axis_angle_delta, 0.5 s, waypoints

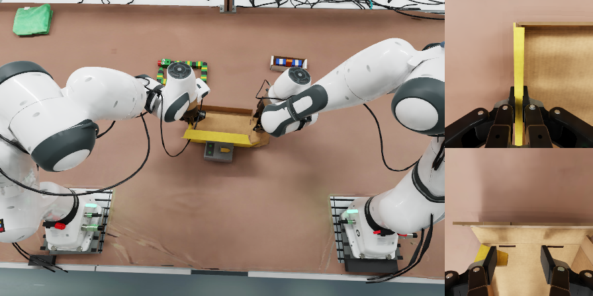R 360 -132 39, 2 26 -96, -100 7 0, 56. L 361 132 32, 0 1 -100, -8 -100 -1, 10. Camera -142 -15 1094, 35 1 -94, 2 -100 -1

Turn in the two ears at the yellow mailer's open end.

right position: -3.2 -0.9 3.7; rotation: -0.31 0.10 -0.95 1.4; gripper: 5.6
left position: 0.0 0.0 0.0; gripper: 0.0
